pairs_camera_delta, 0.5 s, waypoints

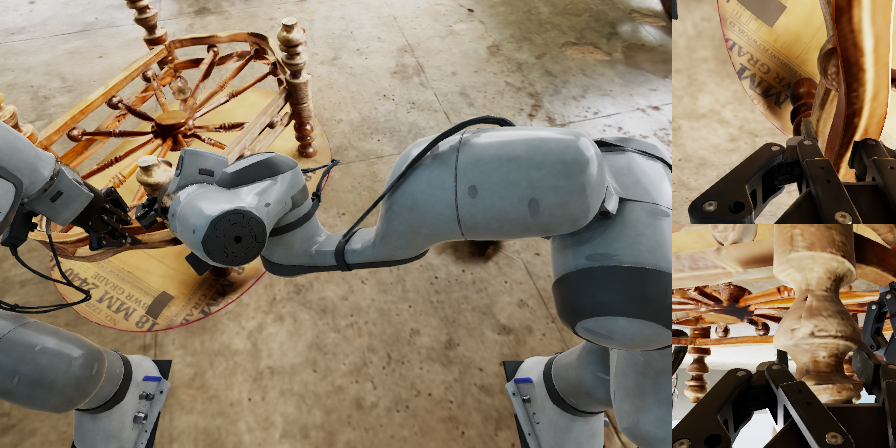R -313 -63 669, -60 -23 77, -70 62 -36, 51. L -410 23 742, 25 45 86, -17 -85 49, 23. Camera 906, -1 -51 -86

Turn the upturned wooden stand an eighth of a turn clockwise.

R: position x=-29 y=-11 z=-23 rotation rx=+1.6 ry=-0.4 rz=+2.4 grip=-41 | L: position x=-25 y=-10 z=-12 rotation rx=+1.3 ry=+1.0 rz=+0.9 grip=-23
